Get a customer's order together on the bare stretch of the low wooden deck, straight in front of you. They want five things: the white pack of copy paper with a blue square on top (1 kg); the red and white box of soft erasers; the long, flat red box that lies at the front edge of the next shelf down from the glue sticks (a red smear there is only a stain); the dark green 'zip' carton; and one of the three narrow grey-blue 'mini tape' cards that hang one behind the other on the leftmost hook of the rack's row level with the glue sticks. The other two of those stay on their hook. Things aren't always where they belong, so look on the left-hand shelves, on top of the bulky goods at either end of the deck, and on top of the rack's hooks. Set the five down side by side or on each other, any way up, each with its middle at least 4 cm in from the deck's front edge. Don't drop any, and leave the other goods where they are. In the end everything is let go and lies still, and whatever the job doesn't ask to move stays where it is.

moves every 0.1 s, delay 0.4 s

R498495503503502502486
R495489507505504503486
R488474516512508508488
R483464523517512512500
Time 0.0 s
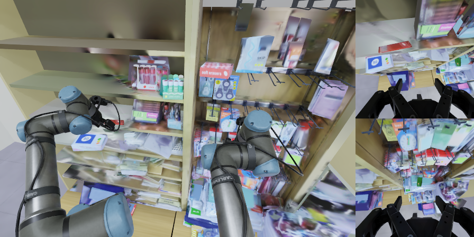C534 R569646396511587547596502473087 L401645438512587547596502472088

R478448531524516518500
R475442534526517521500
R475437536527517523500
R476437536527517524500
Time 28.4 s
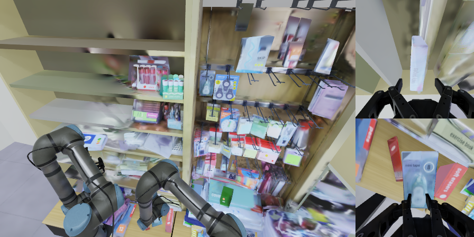C534 R455873423505600492595498530040 L336723472457500590500600500088

R500506501
hold
hold
hold
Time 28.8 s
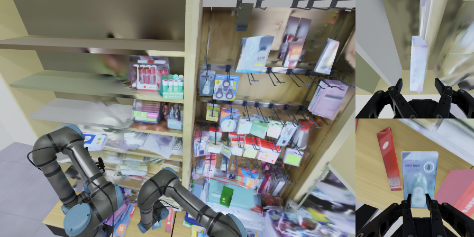C534 R453885425505600492595498530040 L336723472457500590500600500088

R501508499 L497500507
R500516500 L495500513
R500523500 L490500524
R500524500 L487500530
R500519500 L486499531
R500512500 L488499526
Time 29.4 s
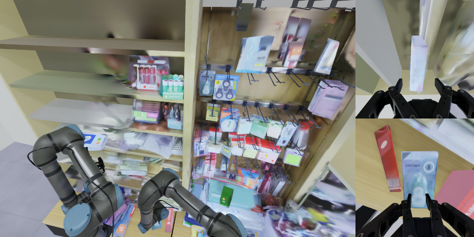C534 R454888424505600492595498530040 L335723474457500590500600500088

R500505500500500500517 L491500520
R500503500500500500517 L492500517
R499501501500500500517 L495500510500500500460
R500500500500500500512 L497499504500500500460
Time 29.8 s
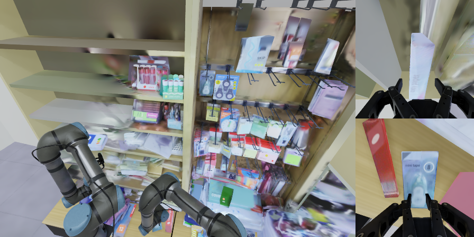C534 R454894425505600492595498530040 L331723484457501590500600500088

R500493500 L500500501500500500460
R500485500 L500500501500500500460
R499468500 L500500501500500500460
R500457499 L499501501500500500460
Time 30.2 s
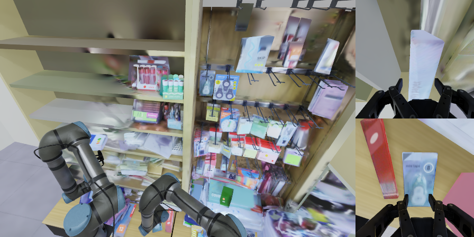C534 R454895425505600491595498530057 L328723488457501590500600500071

R500460499 L499501501500500500460
R499471499 L499501500500500500460
R499487499
R499494500 L500501500
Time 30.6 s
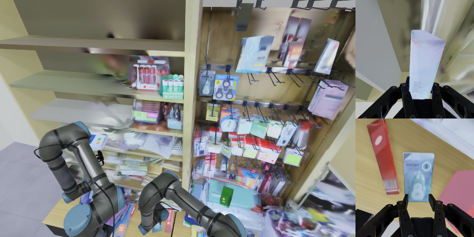C534 R454886424505599491595498530057 L328723488457500590500600500049

L500495499
L499489498
L498485488
L495483480
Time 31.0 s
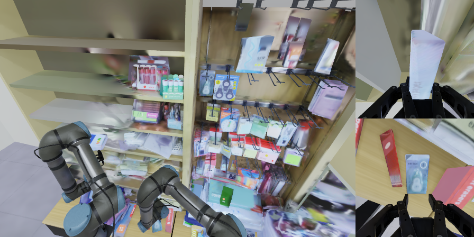C534 R454879423505600491595498530057 L328723488457500590500600500049

L495487476
L495489480
L498493488
L498494495
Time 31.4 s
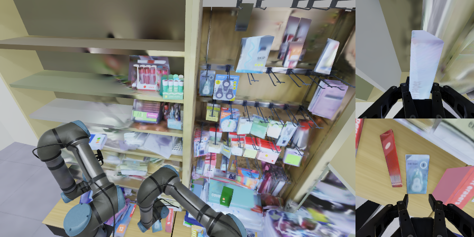C534 R454879424505600491595498530057 L328720485457501590501600499049

L500496500
L500497500
L500497500
L500497500
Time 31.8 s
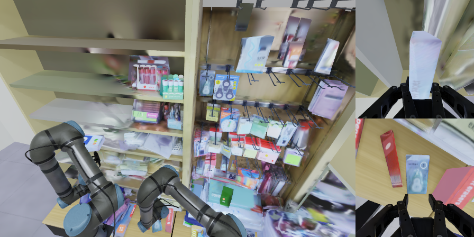C534 R454879424505600491595498530057 L327718480457501590501600499048

L500497500
L500498500
hold
hold
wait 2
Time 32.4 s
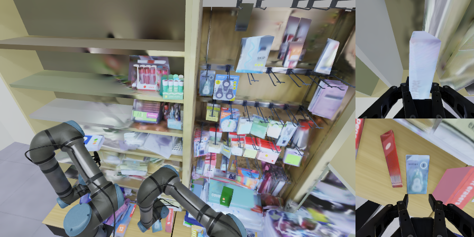C534 R454879424505600491595498530057 L327717480457500590500600500048

R501493499 L499499493
R502485497 L497498486
R506470494500500500530 L493496467
R508461493501500500530 L491494455
R516465495503502500528 L490498452500498500490
R522476498504503500516 L492504461501496500490
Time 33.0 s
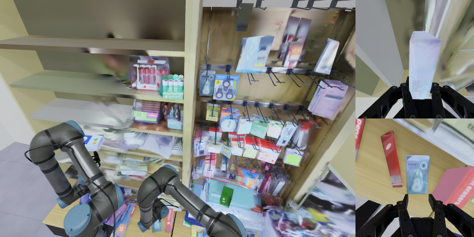C534 R454877423505600491595498530057 L327717478457500590500600500048

R541481501507505500500 L493517465501491500490
R554476502510505500500 L493527464501487500490
R569470502514507500500 L496546462495482500490
R573467502515508501500 L499558461490480499490
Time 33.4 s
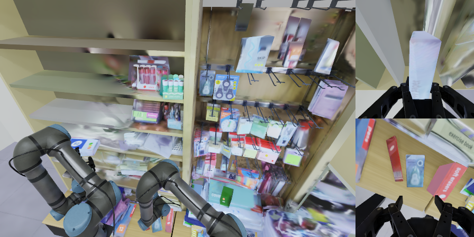C534 R459865422504600494596498528087 L324715463455499589499600500048

R577464503515509501500 L508572468481482497490
R576464504515508501500 L513577476477485494490
R576464504515508500500 L523579487472491491490
R577466504515508500500 L527578491470493490490
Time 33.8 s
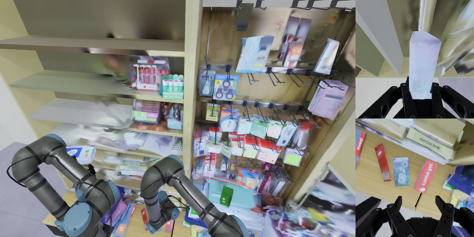C534 R481855422504600509598494520087 L322729449438503578499600496048

R578467504515509501500 L536575495469498489490
R579469504514510501500 L541573496469499488490
R581473502514510500500 L549566497471502487490
R581475501513511500500 L554561497472503488490
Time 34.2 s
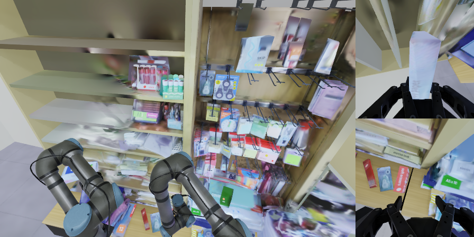C534 R508842424504596527599493509087 L329756443429532563511593466048

R582479500514511500500 L561553494474504489490
R583481499514511501500 L565548490476505490490
R583485497515511500500 L568541485479506491490
R583487497516512500500 L569539480481507492490
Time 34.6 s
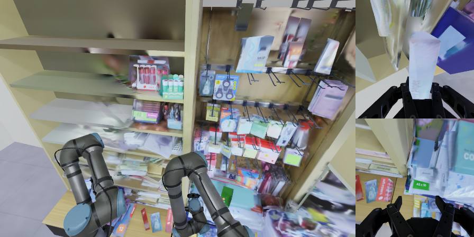C534 R536831426508590544600494495087 L345782442437563546523571434048

R576491497516511500500 L568535473483508495490
R569492497515510500500 L567534469485509496490
R548495497511507500500 L564532463486512498490
R532497497507505499500 L563532458487514499490
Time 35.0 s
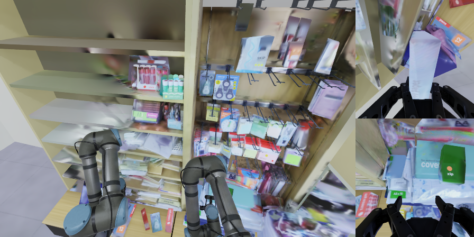C534 R566825426515580558598497479087 L370798437449580530525547415048

R513500498503502499500 L560529451488516501490
R506500498 L558527448490517502490
R501501498 L550522449492517503490
L545518451493516503490
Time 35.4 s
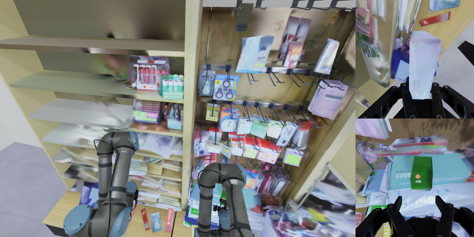C534 R586822426521570568595501470087 L394809426455587522514531406048

L533517463495512503490
L525519473496509502490
L514537490498505502490
L510553498498504501490
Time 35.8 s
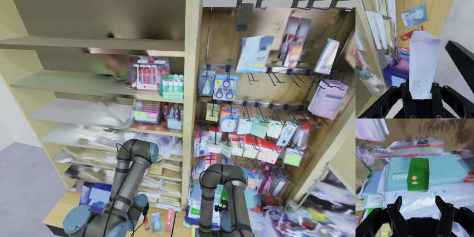C534 R587822426522569569595501469087 L413818408458588522493521402048

L505571507
L502576508
L500573506
L498565502
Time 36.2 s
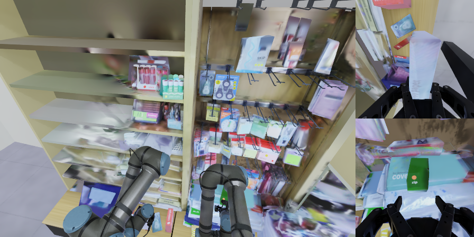C534 R587822426522569569595501469087 L421830403458588523484518403048

L498545498
L498531498
L498513497
L498506497
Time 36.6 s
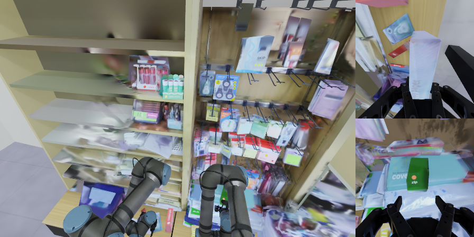C534 R587822426522569569595501469087 L423855406458588523483518403048

L498501497
L498501497
L498501497
L498501497
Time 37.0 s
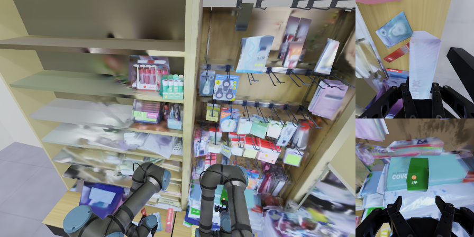C534 R587822426522569569595501469087 L422863407458588523483518403048

L498501497
L498501498
hold
hold
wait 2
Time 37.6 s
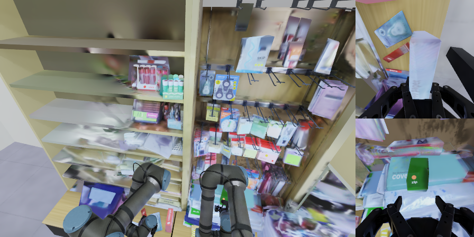C534 R587822426522569569595501469087 L422863406458588523483517403048

R502503506 L500507500
R503506512 L500515500
R506511521501501500500 L501522500
R507512525 L500524500
R508513526 L500519500
R507512523 L500513500
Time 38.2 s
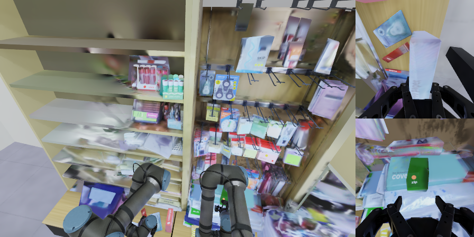C534 R588823427522569569595501469087 L422865406458588523483517403048

R505510519 L500505500
R505509516 L500502501
R503505509500500500460 L500500500500500500522
R501503505500500500460 L500501500500500500522
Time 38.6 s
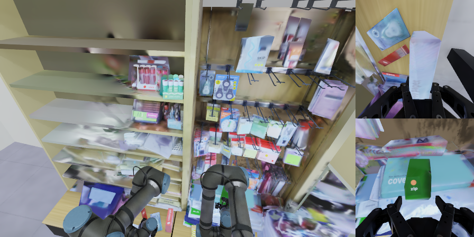C534 R590828436523569569595501468087 L422872406458588523483517403048

R499501501500500500460 L501500500500500500522
R499501501500500500460 L501500500500500500516
R499495500500500501460 L502495499
R499489498500500501460 L503489500
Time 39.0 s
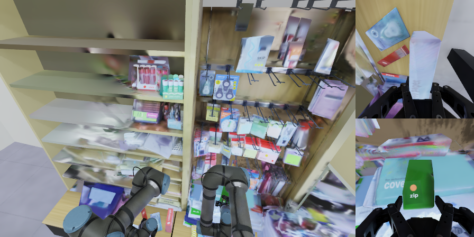C534 R592830439523569569595501468080 L422872406458588523483517403055

R496479489 L505475498
R495473482 L507465497
R491473472 L508457496
R490476467 L508457497
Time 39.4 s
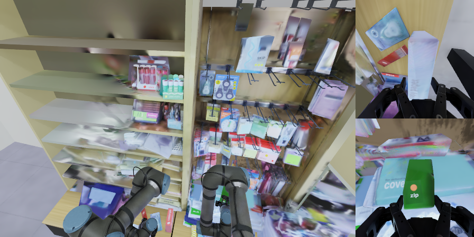C534 R591829439522569569595501468080 L422871405458588523483517403070

R491483471 L506467498
R494488480 L505478499
R497495492 L503491500
R498498497 L502496500
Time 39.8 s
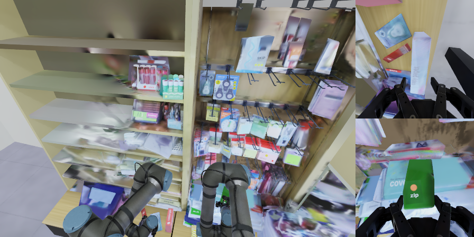C534 R589820430522569569595502468080 L424857404458588523483517403070

hold
hold
hold
hold
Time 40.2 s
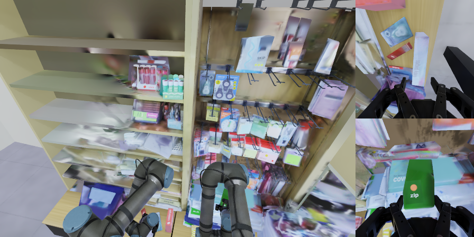C534 R587817425522569569595502468080 L425852404458588523483517403070

R496498494 L499494499
R491497488 L498489499
R481495476 L495475498
R475494469500499500490 L493465498
R475495472499496500490 L491454496
R480497481499494500490 L491451496
R477500490498486500490 L491452496
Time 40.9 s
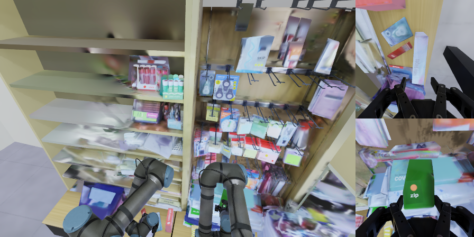C534 R584816421522568569595502468080 L425848403458588523483517403070

R471502491498480500490 L491456497
R459505490497470500490 L493468497
R450507487496465500490 L495478498
R442513484496461499490 L498490499
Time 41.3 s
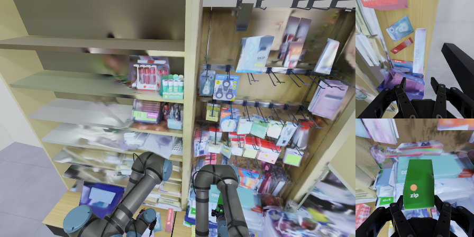C534 R576814413517569570597501475080 L422831402458588523483517403070

R440517483496460498490 L499496500
R438527482497460497490
R435534481497459497490
R435543480497461497490
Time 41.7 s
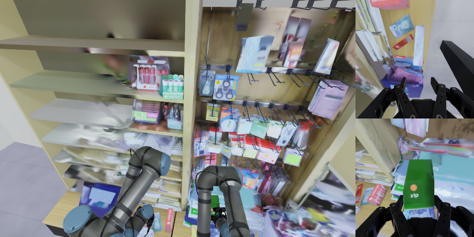C534 R559817409488572568599501516080 L420822401458588523483517403070

R437547480497462497490
R440552480497464496490
R442555479497464496490
R446552480497467497490
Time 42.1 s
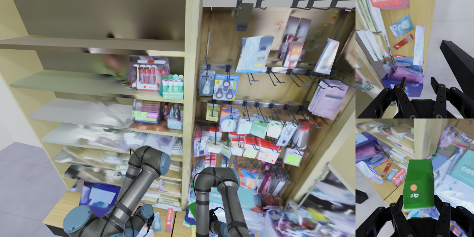C534 R536828402460576552578499562080 L420822401458588523483517403070

R450549481498469498490
R459541487499478498490
R466536491499484499490
R468540498499492499490
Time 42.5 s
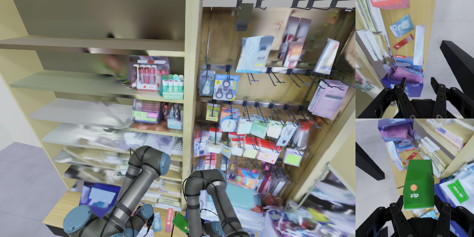C534 R515847395446580527544499590079 L420822401458588523483517403070

R464549502500495500490
R463555504
R466554505
R478548504
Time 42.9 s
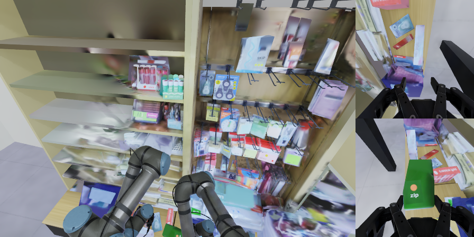C534 R501862391442581513522500598079 L420822401458588523483517403070

R488544502
R498534500
R499527499
R500516500
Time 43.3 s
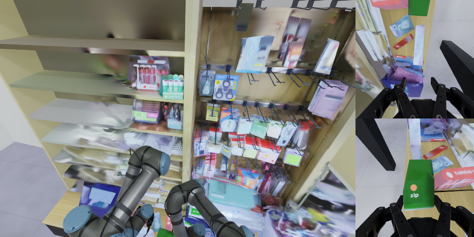C534 R489881393442581513520499598079 L420822401458588523483517403070

R500510500
R500504500499500500514
R500503499499500500508
R500501500500499500508
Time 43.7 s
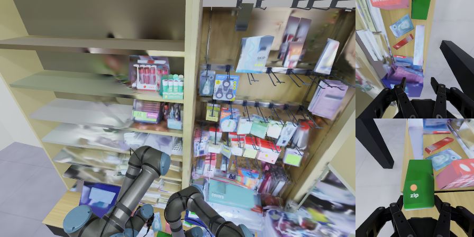C534 R488891393442581513520499598079 L420822401458588523483517403070

hold
R500493500
R500486500
R502468500
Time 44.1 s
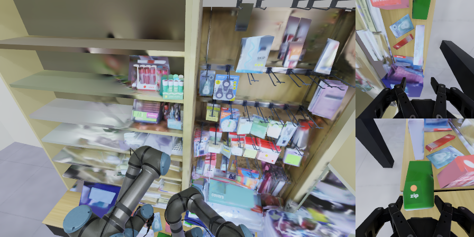C534 R488892393442581512520500598087 L420822401458588523483517403070

R503456501
R512441500
R519436500
R525438499
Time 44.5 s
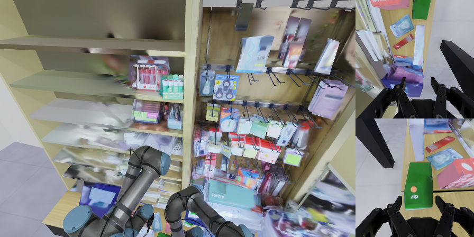C534 R489888392442581512520500598087 L420822401458588523483517403070

R524444499
R518461499
R512473500
R504489501
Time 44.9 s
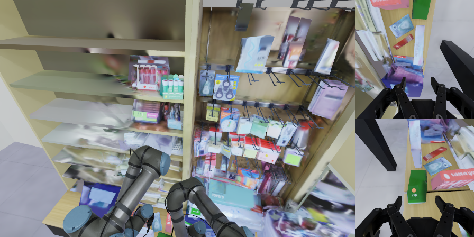C534 R495866392442581512520500598087 L420822401458588523483517403070

R502495500
hold
hold
hold
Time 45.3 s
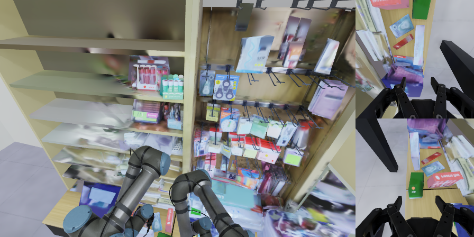C534 R500855392442581512520500598087 L420822401458588523483517403070

hold
hold
hold
hold
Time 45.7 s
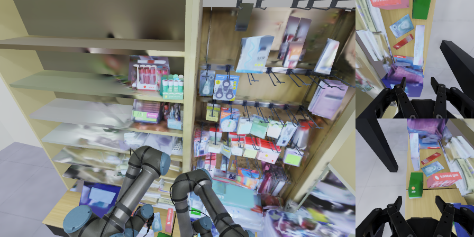C534 R500855392442581512520500598087 L420822401458588523483517403070

hold
hold
hold
hold
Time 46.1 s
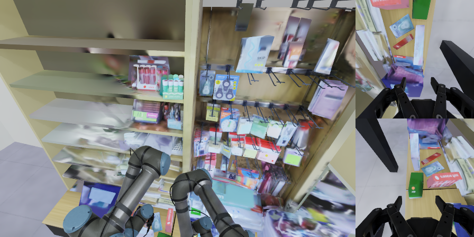C534 R500855392442581512520500598087 L420822401458588523483517403070

hold
hold
hold
hold
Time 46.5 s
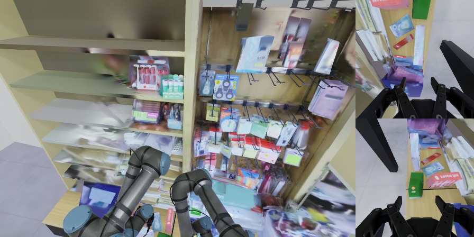C534 R500855392442581512520500598087 L420822401458588523483517403070

done
